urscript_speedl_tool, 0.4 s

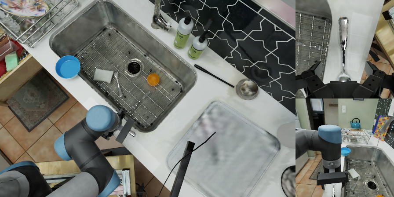R -137 787 55, 0 100 0, -51 0 -86, 85. Camera 1055, 0 98 22, 100 0 0

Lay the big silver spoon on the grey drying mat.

speedl(in_tool([0.004, 0.001, 0.002, 0.00, 0.00, -0.02]), a=5)
rq_move(120)
